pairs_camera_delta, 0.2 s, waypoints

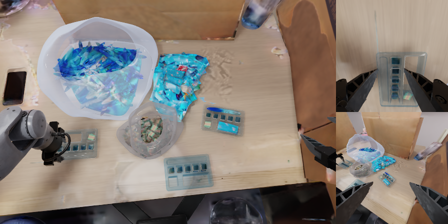R 345 37 552, -39 -40 83, 87 -46 18, 82. L -360 133 844, 4 42 91, -7 -91 42, 59. Camera 848, 0 -41 -91

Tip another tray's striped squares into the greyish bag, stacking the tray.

L: position x=-1 y=-1 z=+0 rotation rx=+0.1 ry=+0.0 rz=+0.0 grip=-8
